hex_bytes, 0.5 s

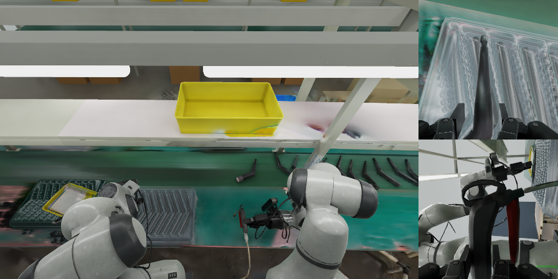R 171 898 312, -98 -18 -11, -18 98 -1, 27. L -410 987 429, -6 96 27, 98 0 21, 43. Camera 1106, 0 73 68, 100 0 0

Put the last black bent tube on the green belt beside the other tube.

800800800800800800FED7CA8018C280080080084E
